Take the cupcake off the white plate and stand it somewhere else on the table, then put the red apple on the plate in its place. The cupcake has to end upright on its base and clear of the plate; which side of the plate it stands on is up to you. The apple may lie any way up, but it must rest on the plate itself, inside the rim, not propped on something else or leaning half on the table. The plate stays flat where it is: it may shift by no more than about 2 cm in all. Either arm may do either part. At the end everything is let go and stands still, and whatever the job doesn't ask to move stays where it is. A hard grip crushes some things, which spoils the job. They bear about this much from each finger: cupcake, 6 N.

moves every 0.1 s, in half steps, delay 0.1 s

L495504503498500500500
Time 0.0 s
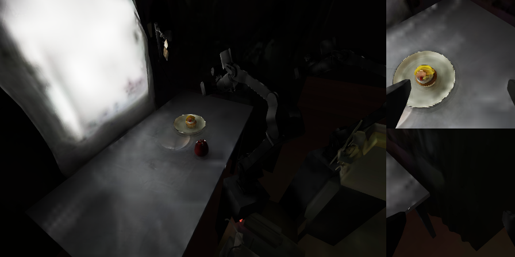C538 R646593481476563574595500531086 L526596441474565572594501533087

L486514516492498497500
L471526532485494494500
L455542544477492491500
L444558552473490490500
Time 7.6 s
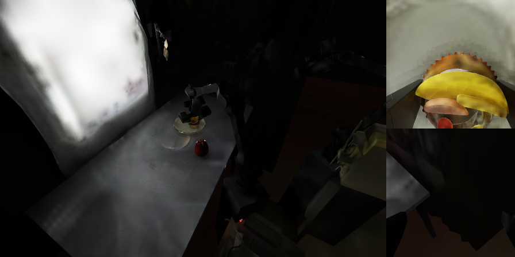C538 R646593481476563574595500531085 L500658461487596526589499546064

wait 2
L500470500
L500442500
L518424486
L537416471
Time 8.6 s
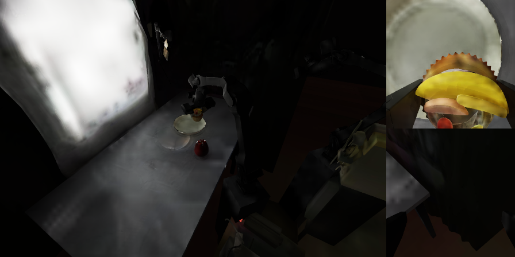C538 R646593481476563574595500531085 L505642457487596526589499546064

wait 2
L505502497
L520506487500504500500
L544512474500508500500
L564520463500512500500
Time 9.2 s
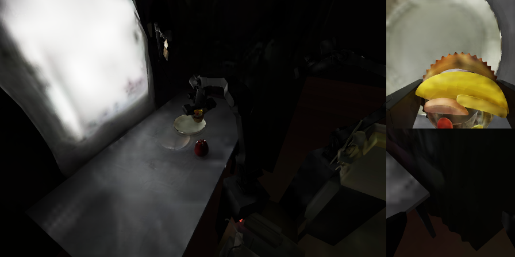C538 R646593481476563574595500531085 L508643455488596526589499545064

L574528450500514500500
L577532441500516500500
L574536436500516500500
L566536439500512500500
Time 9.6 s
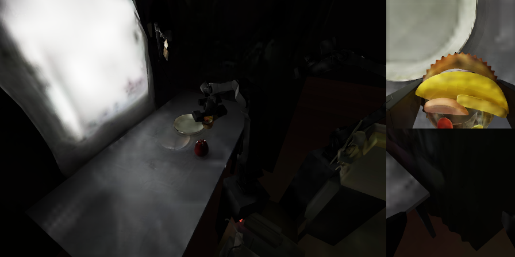C538 R646593481476563574595500531085 L522648445490596527593500536064

L550530451500510500500
L529518468500506500500
L512506488
L504502499
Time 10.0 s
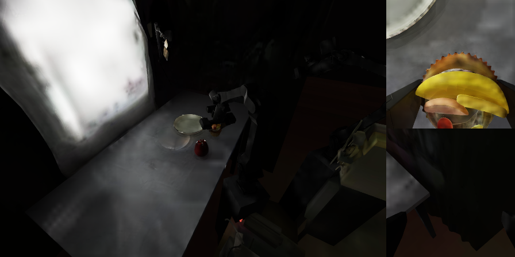C538 R646593481476563574595500531085 L530653436491596527595500531064

hold
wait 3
L500510500
L500524500
L500522498
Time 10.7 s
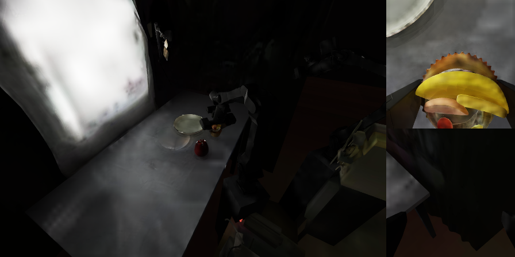C538 R646593481476563574595500531085 L531655436491596528595500531064

L500518498
L500516500
L500516500
L500512498
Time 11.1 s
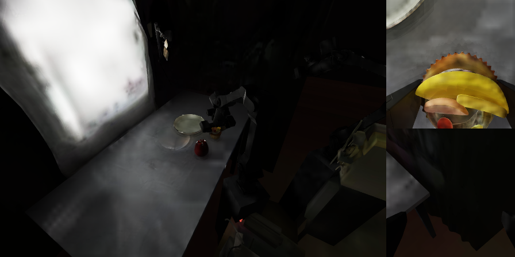C538 R646593481476563574595500531085 L531658436491596528595500531064

L500506500500500500523
L500502498500500500522
L500500498500500500511
hold
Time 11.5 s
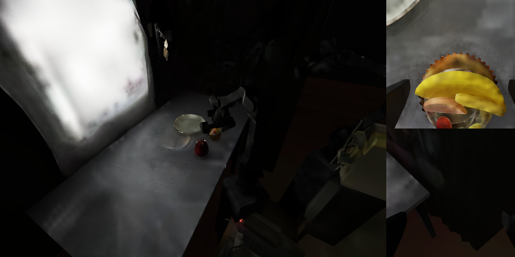C538 R646593481476563574595500531085 L531659436491596528595500531087

hold
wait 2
L503470496
L503440490
L504416488
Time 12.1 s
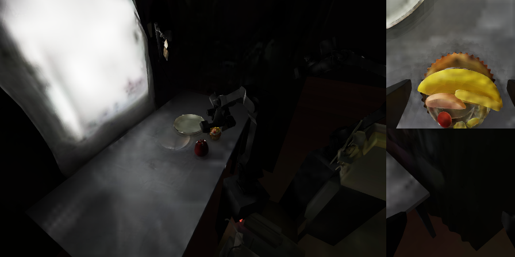C538 R646593481476563574595500531085 L531653435491596528595500531086

L504412484
L503444490
L503480496
hold
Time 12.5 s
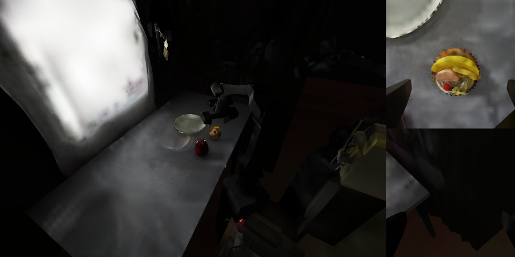C538 R646593481476563574595500531085 L531642433491596528595500531086

hold
L488500488502494500500
L456496453504480501500
L424494410506464503500
L412494382510452503500
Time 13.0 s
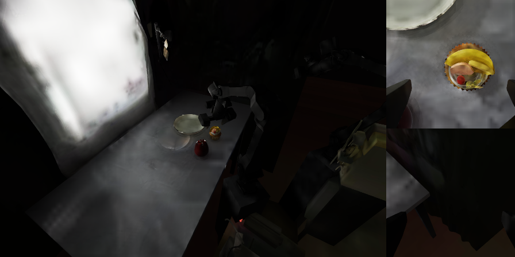C538 R646593481476563574595500531085 L526641427488595529592499539086

L422498373509448505500
L444504387507456505500
L471504425504472503500
L491504468502488500500
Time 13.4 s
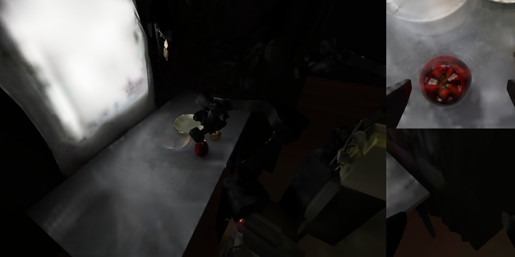C538 R646593481476563574595500531085 L512641405476593528575499566086

L499500496
hold
hold
hold
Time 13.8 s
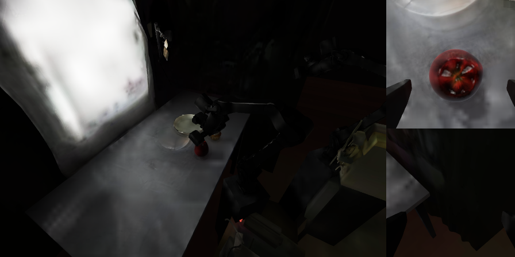C538 R646593481476563574595500531085 L511641403475593528573499568086

L498510502
L497522504
L497532504
L495530503
L496530501
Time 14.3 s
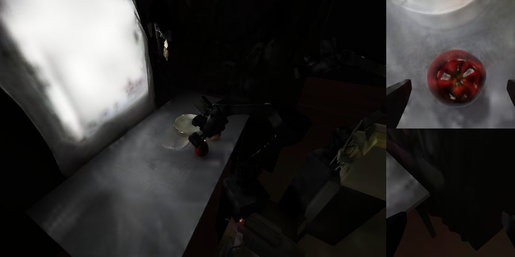C538 R646593481476563574595500531085 L511645403475593528573499568086

L495530503
L495530503
L497518504
L498520502
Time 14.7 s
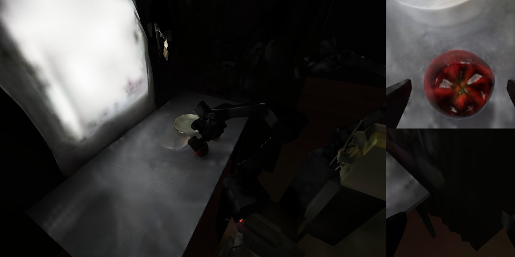C538 R646593481476563574595500531085 L510651404475593528573499568086

L497524504
L495530503
L495528505
L495526503
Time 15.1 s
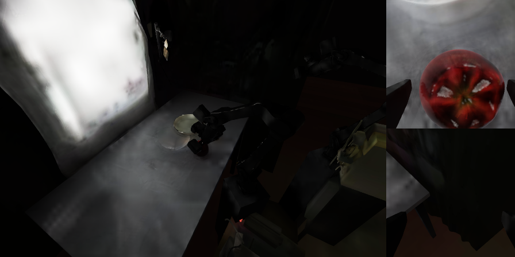C538 R646593481476563574595500531085 L510656404475593528573499568086

L497522504
L498512502500498500482
L500504500500500500482
L500500500500500500494
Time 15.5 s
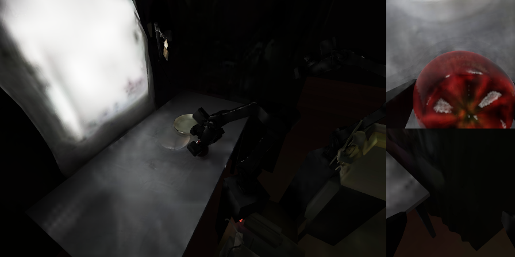C538 R646593481476563574595500531085 L509659405475593528573499568073

hold
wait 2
L500472500500500500507
L500444500
L493428519
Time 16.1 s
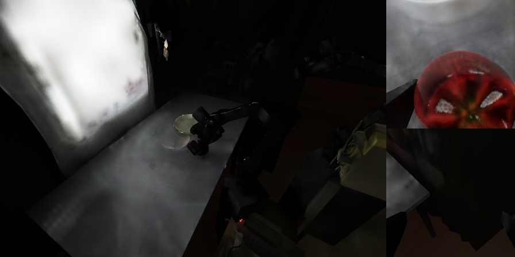C538 R646593481476563574595500531085 L509656405475593528573499568072

L489432537
L492460527
L497486508
L500502498
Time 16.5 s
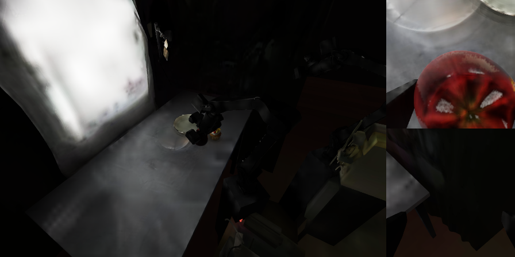C538 R646593481476563574595500531085 L508646410475593529573498568072

hold
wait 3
L497498508
L488492525500504500500
L476486551500506502500
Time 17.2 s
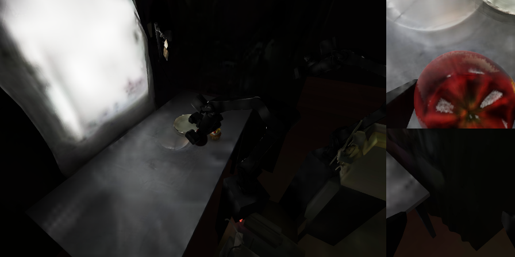C538 R646593481476563574595500531085 L507646411475593528573499568072

L468484578500510500500
L463488600500512500500
L459496613500514500500
L462506622500514500500
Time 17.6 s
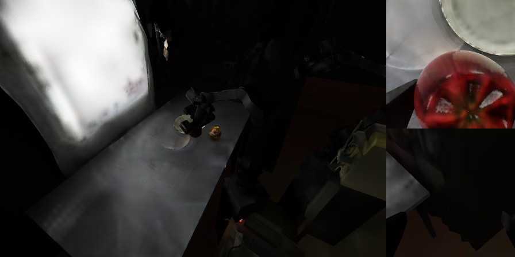C538 R646593481476563574595500531085 L500644427477593529578500563072

L468516625500514500500
L474526622500514500500
L480532610500512500500
L488534593500512500500
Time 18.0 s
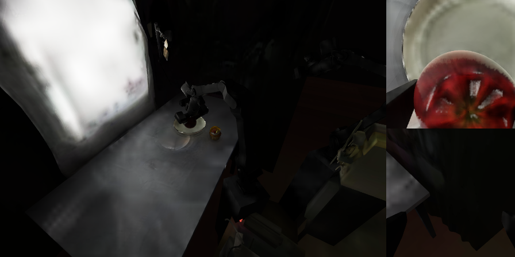C538 R646593481476563574595500531085 L494649451480593531583500555072

L494530570500508500500
L498520544
L499508518
hold
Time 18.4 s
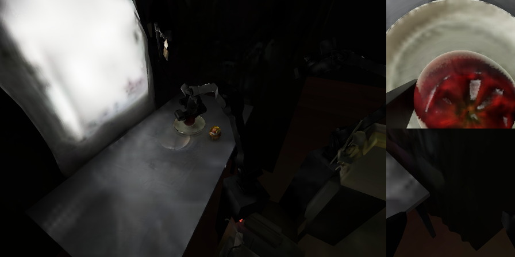C538 R646593481476563574595500531085 L493654463482593532586500551072

hold
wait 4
L500510500
L498524498
L500526498
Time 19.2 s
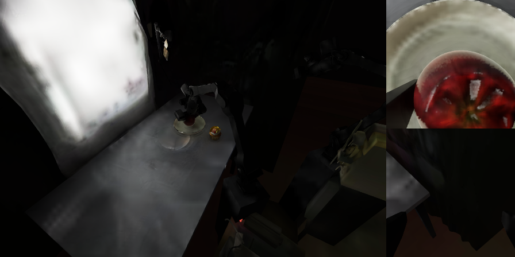C538 R646593481476563574595500531085 L493656463481593532586500551072

L500522500
L502514500
L502512500
L500512498500502498515
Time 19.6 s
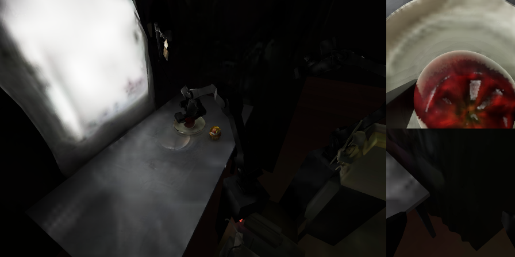C538 R646593481476563574595500531086 L493658463481593532586500551072

L500508498500502498515
L502506498498500500509
hold
hold
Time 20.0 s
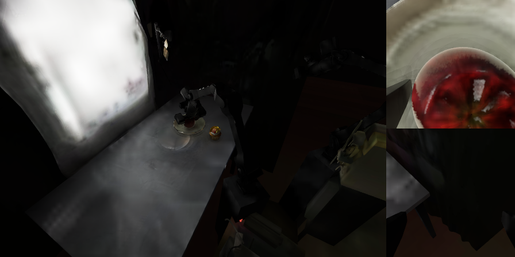C538 R646593481476563574595500531086 L493660463482593532586499551086

hold
hold
L505458491
L511412483
L510404485
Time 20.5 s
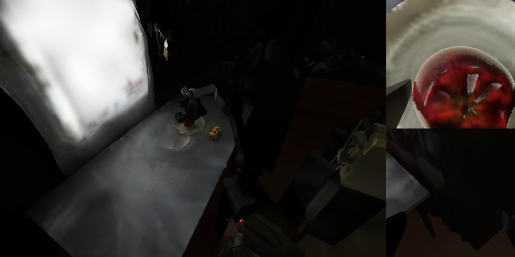C538 R646593481476563574595500531086 L494655462482593532586499551086

L508424487
L506438487
L506434487
L505460493
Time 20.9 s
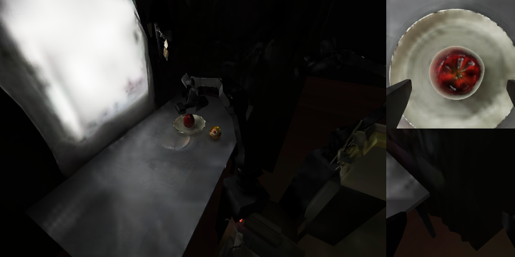C538 R646593481476563574595500531086 L495639460482593532586499551086

L503488496
hold
hold
hold
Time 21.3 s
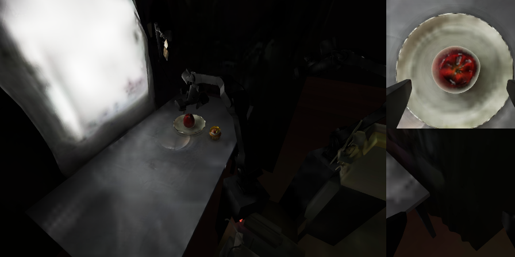C538 R646593481476563574595500531086 L495636459482593532586499551086

hold
hold
hold
hold
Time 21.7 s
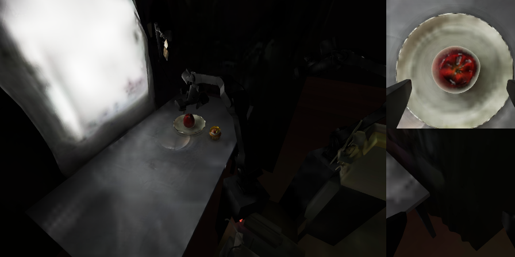C538 R646593481476563574595500531086 L495636459482593532586499551086

hold
hold
hold
hold
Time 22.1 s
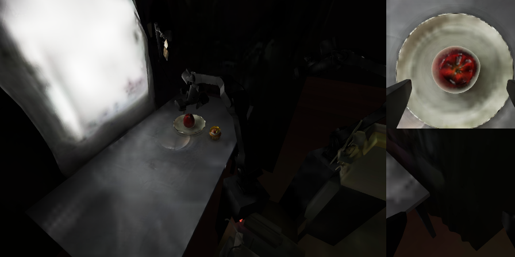C538 R646593481476563574595500531086 L495636459482593532586499551086

hold
hold
hold
hold
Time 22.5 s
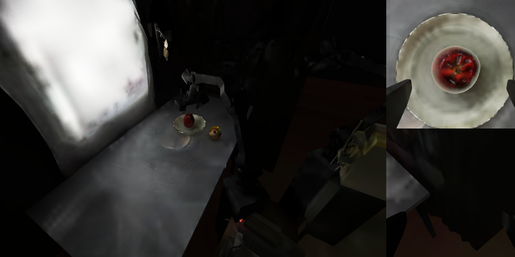C538 R646593481476563574595500531086 L495636459482593532586499551086

done
